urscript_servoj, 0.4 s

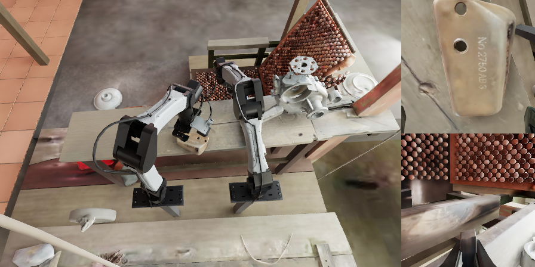R joints 11 144 117 -59 45 1, 509 -226 26, 19 -69 -70, 5 -71 71, 10. L joints -28 94 71 -66 1 87, 253 63 95, 0 -1 -100, -90 43 -1, 97. Camera -175 14 876, 46 0 -89, -5 -100 -2
servoj([0.1876, 2.5076, 2.0496, -1.0256, 0.7923, 0.0234]) # right
rq_move(229) # right
servoj([-0.4924, 1.6393, 1.2338, -1.1602, 0.0103, 1.5231]) # left
rq_move(2) # left

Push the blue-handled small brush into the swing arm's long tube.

servoj([0.1876, 2.5076, 2.0496, -1.0256, 0.7897, 0.0240]) # right
rq_move(255) # right
servoj([-0.4993, 1.6267, 1.2199, -1.1782, -0.0093, 1.5223]) # left
rq_move(0) # left
